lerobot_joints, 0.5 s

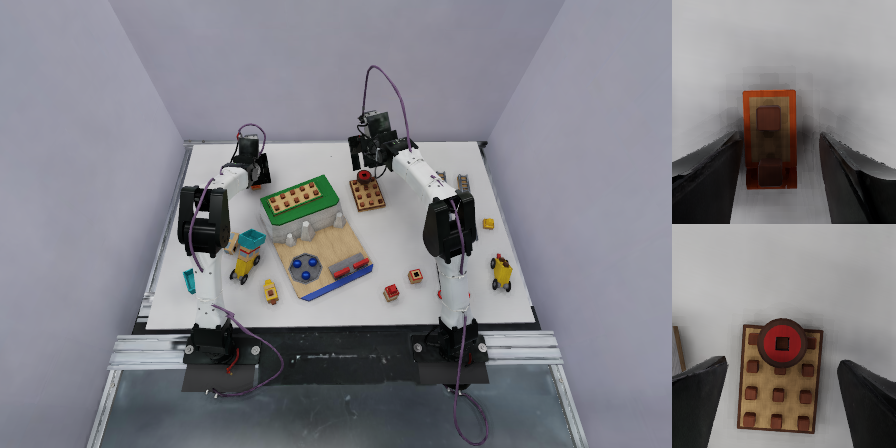R joints 21 129 117 -33 4 3, 549 -105 137, 69 20 -70, 27 -96 0, 76. L joints -5 130 96 -12 -11 -11, 565 274 25, 68 12 -72, 18 -98 0, 56. Camera -173 14 950, 51 -2 -86, -1 -100 1
{"right_j1.pos": 20.6, "right_j2.pos": 129.1, "right_j3.pos": 117.1, "right_j4.pos": -33.3, "right_j5.pos": 3.6, "right_j6.pos": 3.5, "right_grip.pos": 84, "left_j1.pos": -4.5, "left_j2.pos": 130.5, "left_j3.pos": 95.6, "left_j4.pos": -11.7, "left_j5.pos": -10.9, "left_j6.pos": -11.3, "left_grip.pos": 63}

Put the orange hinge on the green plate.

{"right_j1.pos": 20.6, "right_j2.pos": 129.1, "right_j3.pos": 117.1, "right_j4.pos": -33.3, "right_j5.pos": 3.6, "right_j6.pos": 3.5, "right_grip.pos": 84, "left_j1.pos": -4.5, "left_j2.pos": 130.5, "left_j3.pos": 95.0, "left_j4.pos": -11.4, "left_j5.pos": -10.9, "left_j6.pos": -11.3, "left_grip.pos": 57}
